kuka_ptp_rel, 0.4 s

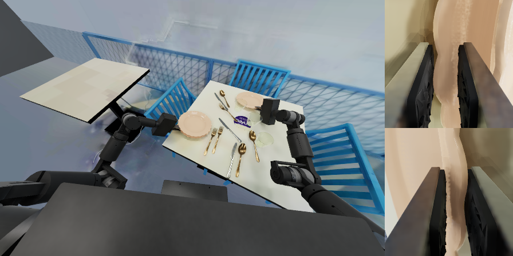R joints 143 -93 93 48 9 -46 -107, 773 -414 34, 81 16 -56, -55 -11 -83, 8. L joints -101 -93 114 -103 -33 74 -53, 542 130 21, 32 -70 -64, 27 -58 77, 11. Torso joints 503. Base. Head 6 54. Camera 152 8 609, 56 6 -82, 10 -99 0

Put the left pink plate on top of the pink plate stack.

R: PTP_REL {A1 -0.42, A2 0.00, A3 0.50, A4 0.92, A5 0.98, A6 1.67, A7 -1.33}
R: GRIP(0.0)
L: GRIP(0.0)
